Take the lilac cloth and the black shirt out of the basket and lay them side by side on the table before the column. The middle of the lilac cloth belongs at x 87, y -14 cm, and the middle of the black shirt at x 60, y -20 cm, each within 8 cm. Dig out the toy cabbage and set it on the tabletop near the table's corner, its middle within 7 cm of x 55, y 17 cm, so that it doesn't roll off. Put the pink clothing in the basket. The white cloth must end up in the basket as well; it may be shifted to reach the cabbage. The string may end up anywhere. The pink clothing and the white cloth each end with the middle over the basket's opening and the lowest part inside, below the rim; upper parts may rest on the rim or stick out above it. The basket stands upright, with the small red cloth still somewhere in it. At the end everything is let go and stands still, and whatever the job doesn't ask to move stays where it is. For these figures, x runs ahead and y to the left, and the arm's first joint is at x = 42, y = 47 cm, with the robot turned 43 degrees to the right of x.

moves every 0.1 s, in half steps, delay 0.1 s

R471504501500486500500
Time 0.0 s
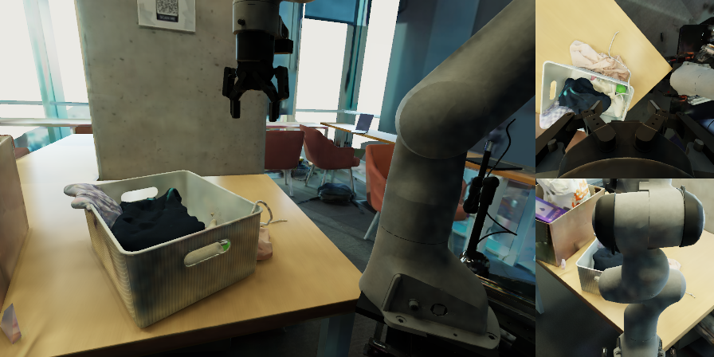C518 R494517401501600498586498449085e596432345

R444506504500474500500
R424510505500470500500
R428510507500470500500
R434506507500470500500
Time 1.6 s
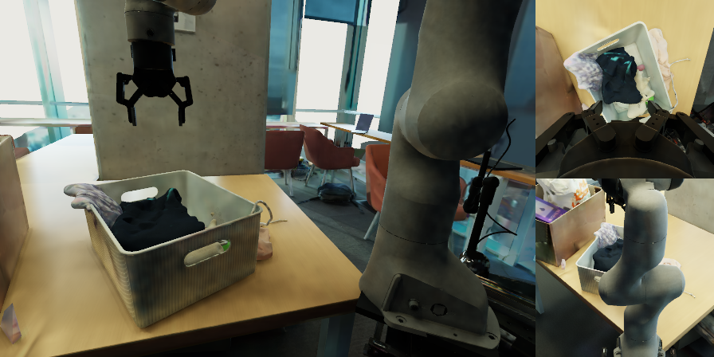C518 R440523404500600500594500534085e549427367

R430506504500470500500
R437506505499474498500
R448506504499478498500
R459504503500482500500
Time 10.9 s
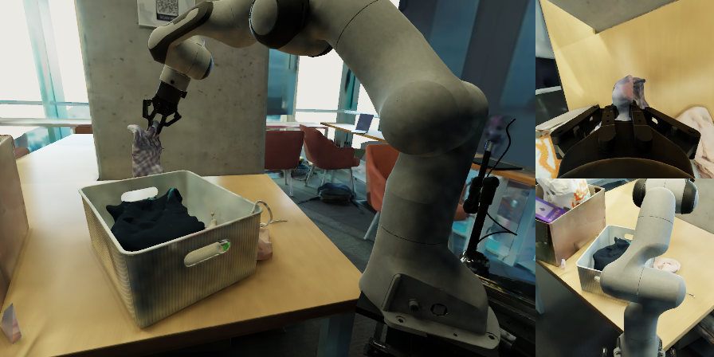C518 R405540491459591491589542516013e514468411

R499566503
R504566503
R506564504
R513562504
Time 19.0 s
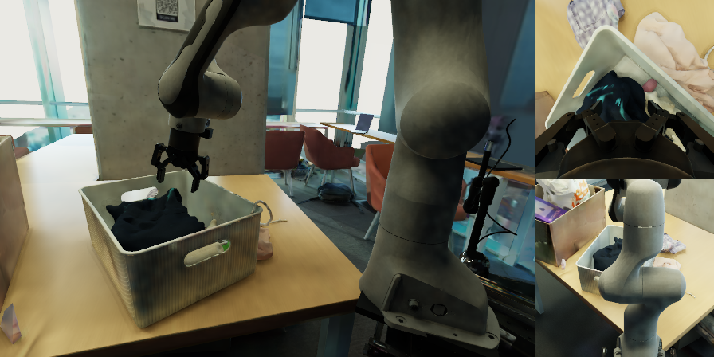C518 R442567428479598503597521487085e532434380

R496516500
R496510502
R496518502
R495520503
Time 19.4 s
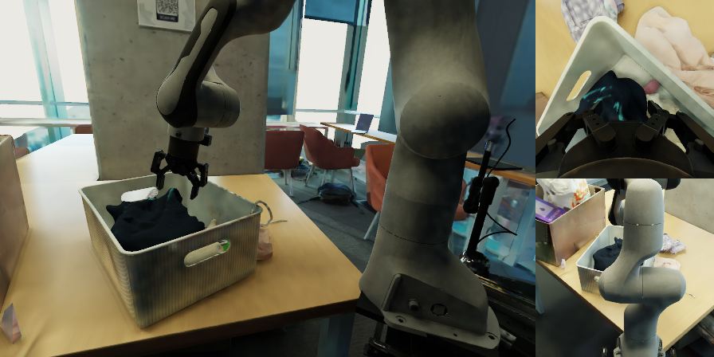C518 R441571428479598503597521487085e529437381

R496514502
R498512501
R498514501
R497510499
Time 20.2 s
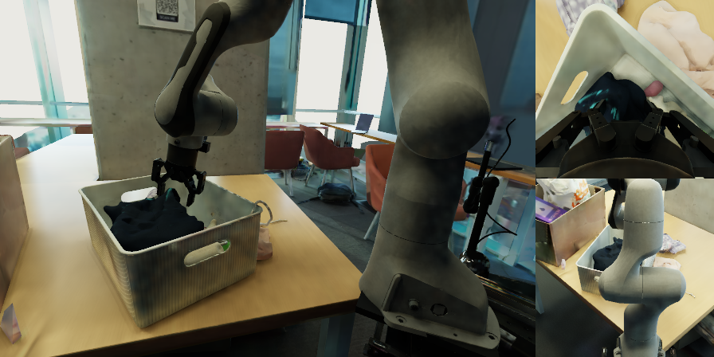C518 R440576428479598503597521487072e526439383

R502502499499500498460
R508506498499500498460
R509508495499500498460
R509512495499500498460
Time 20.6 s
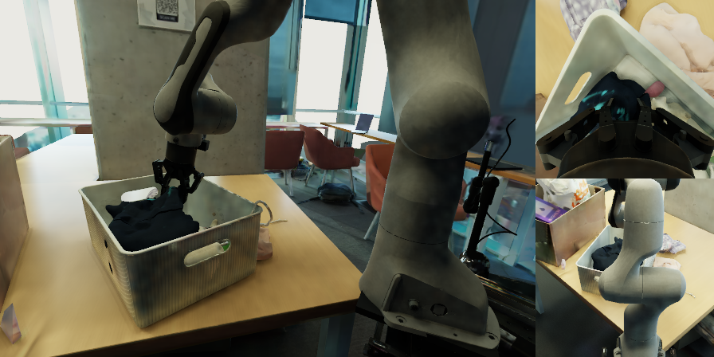C518 R439574428478598503597522487040e526439383

R509512495498500496460
R509510495498500496460
R509510495
R509510495
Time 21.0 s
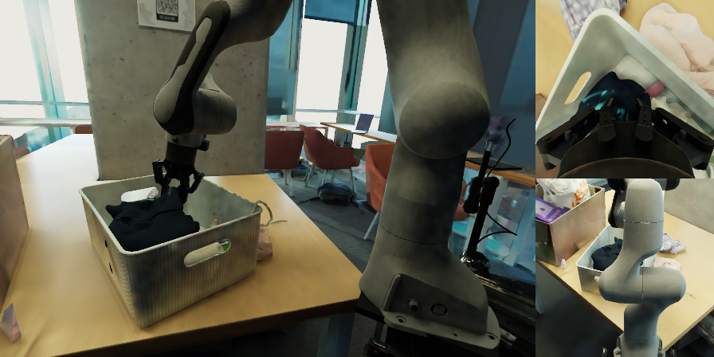C518 R439574428478598503597522487040e526439383

R509510495
R509510495
R509510495
R509480495
R509450495
R507426496
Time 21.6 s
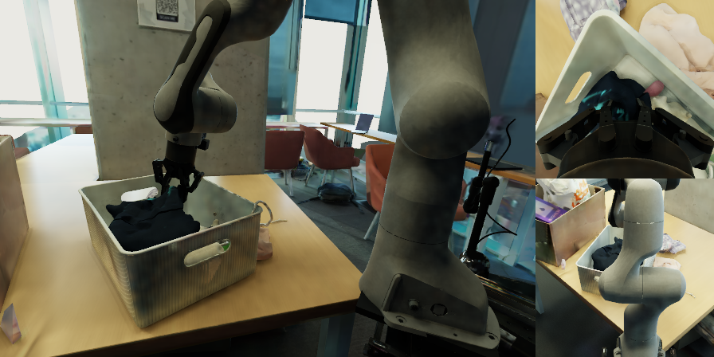C518 R439572428479598503597521487039e527438382

R505422497
R506460495
R505492497
R504508500
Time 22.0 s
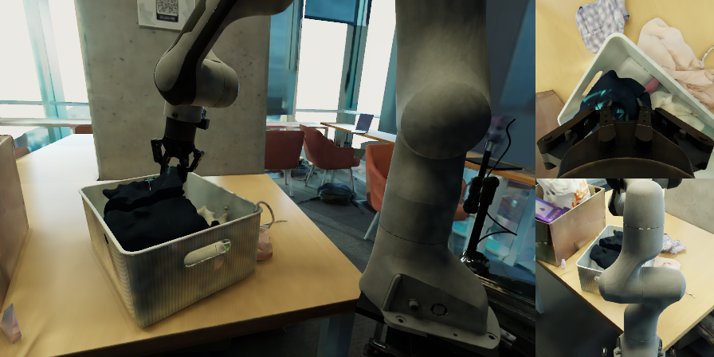C518 R440560428479598502597521487039e534433378

hold
hold
hold
hold
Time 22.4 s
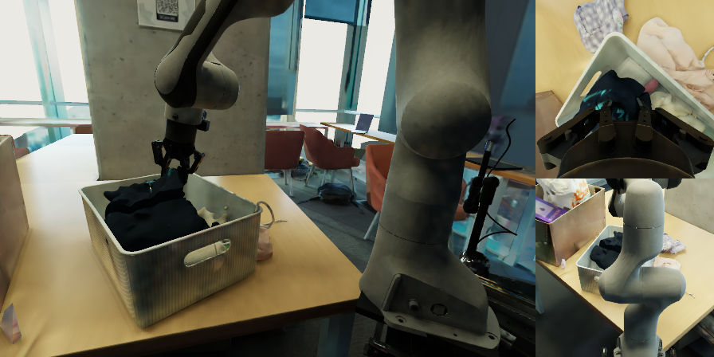C518 R440561428480598503597520487039e534433378

hold
hold
R500454500
R500406500
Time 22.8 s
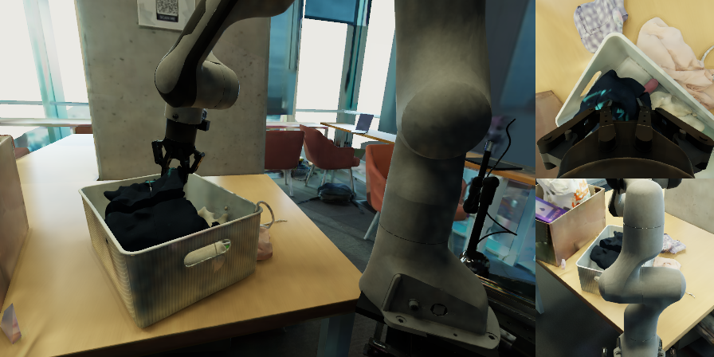C518 R440560428480598502597520487039e536433378

R502372499
R504382500
R502400508
R500398513
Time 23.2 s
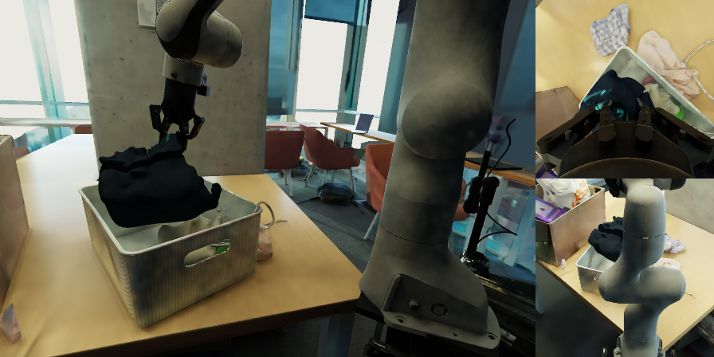C518 R441536428480598502597521488039e547428372

R510408533
R523426551
R526466565
R524484564
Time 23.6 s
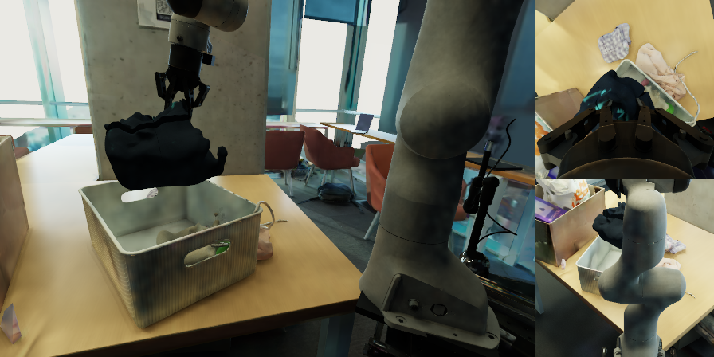C518 R444518435480598502597520487039e553426370

R520498562
R520504566
R523506567
R522506565
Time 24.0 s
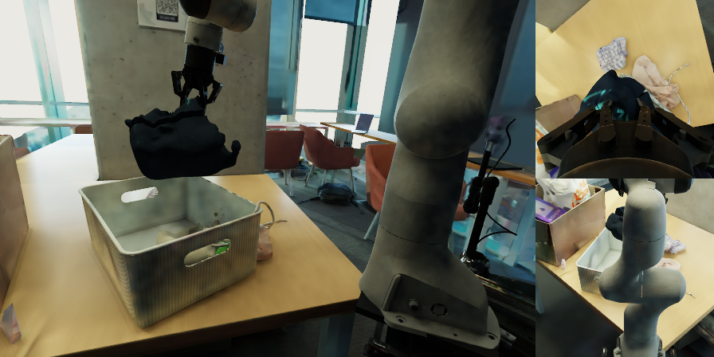C518 R450518448480598502597520487039e552427373

R521504563
R521504563
R522504565
R523504567
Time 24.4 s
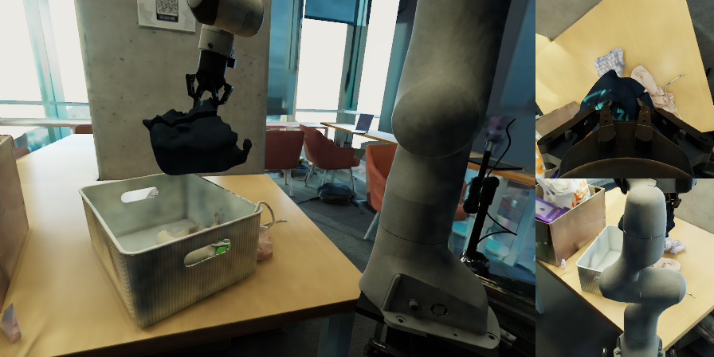C518 R456519461480598502597520487039e550428377

R523504567
R522506565
R522506565
R522506565
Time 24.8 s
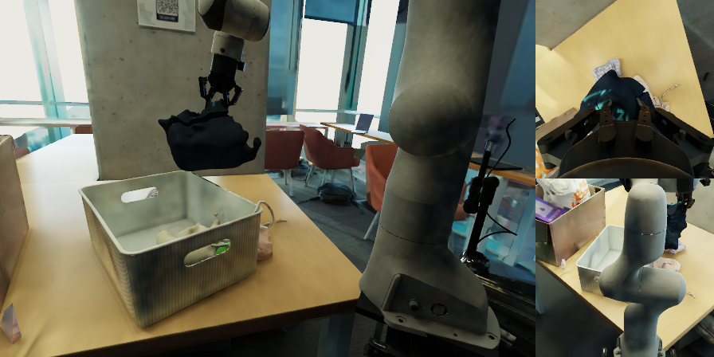C518 R462520474480598502597520487039e547430382

R524504566
R524504566
R523504567
R523506567
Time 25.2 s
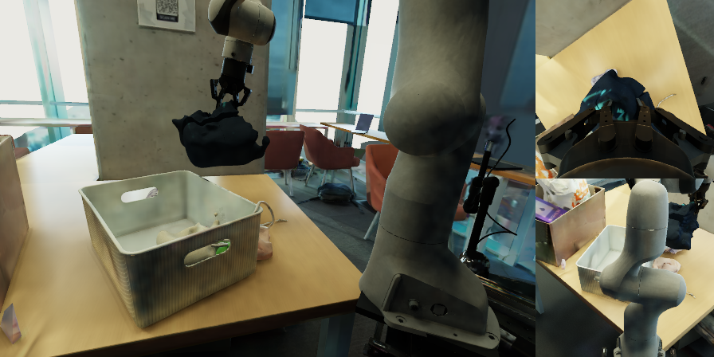C518 R467521488480598502597520487039e544433388

R523506567
R524506566
R523504567
R523506567
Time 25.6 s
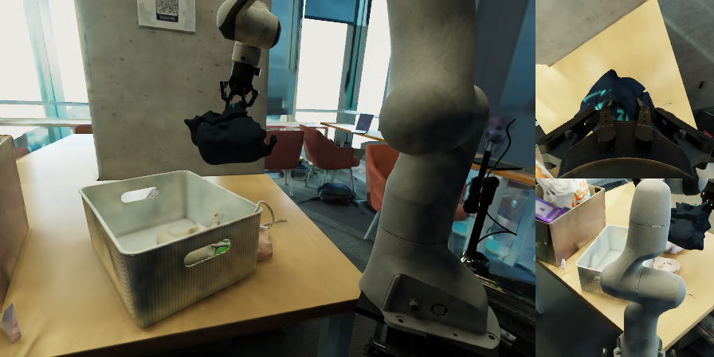C518 R473522501480598502597520487039e541437395

R523506567
R524508566
R524512566
R524516564
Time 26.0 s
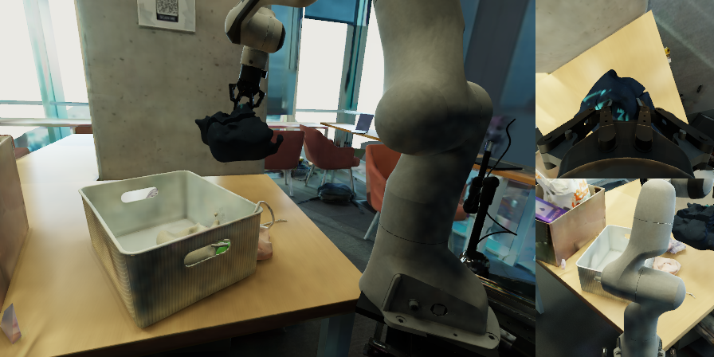C518 R479523514480598502597520487039e538442403

R521524563
R521528563
R521536559
R519540555
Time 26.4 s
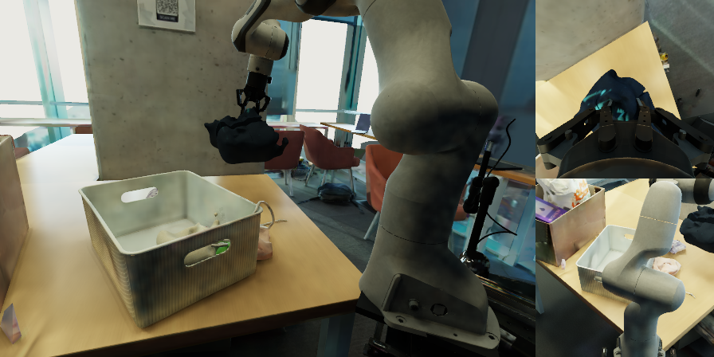C518 R484528526480598502597520487039e537450412

R515548548
R513554543
R511560535
R509562531
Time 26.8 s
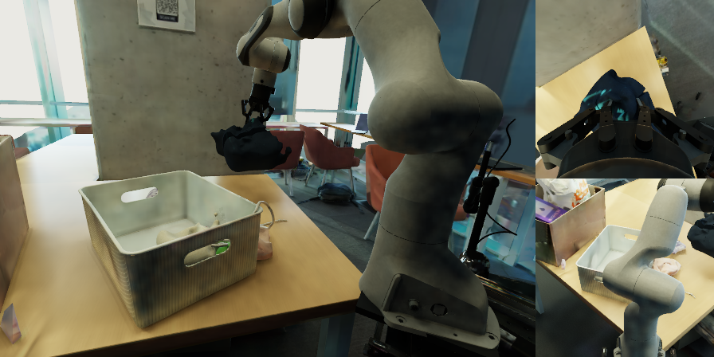C518 R488539535480598502597520487039e536458420

R505564524
R504568521
R503570514
R501570511
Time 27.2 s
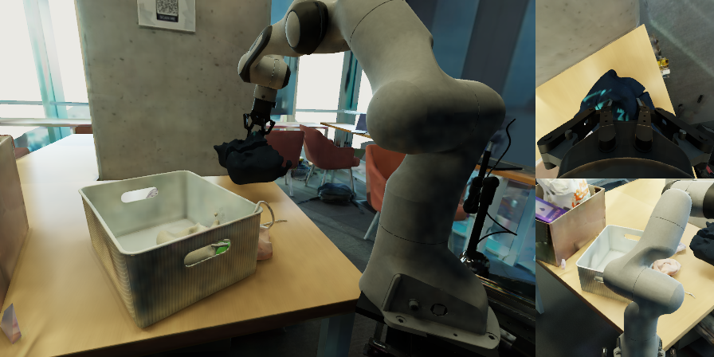C518 R489553539480598502597520487039e535465425

R501562506
R500552504
R500540504
R500522504
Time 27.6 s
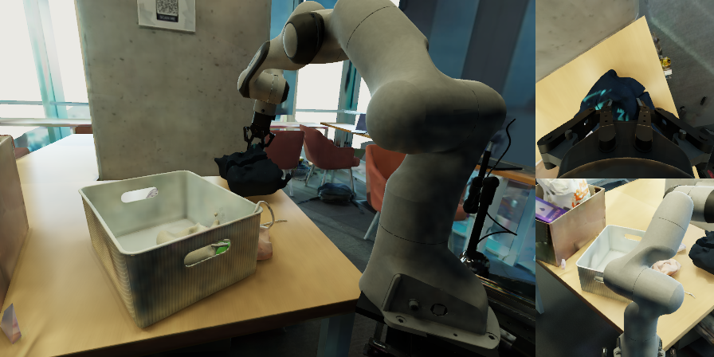C518 R490565539480598502597520487039e534470427

R500520504
R500522504
R500526504
R500524504
